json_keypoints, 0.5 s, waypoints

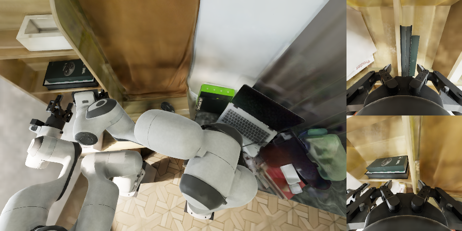R 286 433 393, 72 51 -47, 49 -85 -19, 78. L 232 589 330, 99 13 -3, 2 1 100, 78. Camera -3 -39 1055, 37 9 -92, 25 -97 1
{"right": {"points": [199.3, 372.0, 449.6, 261.9, 475.2, 402.6, 309.4, 391.6, 384.2]}, "left": {"points": [112.7, 573.7, 333.3, 232.8, 590.0, 379.2, 230.4, 589.0, 281.1]}}

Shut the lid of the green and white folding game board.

{"right": {"points": [200.2, 372.0, 449.2, 262.5, 475.4, 402.0, 310.4, 391.9, 384.0]}, "left": {"points": [110.8, 573.1, 335.3, 230.0, 589.8, 383.4, 229.3, 589.1, 285.4]}}
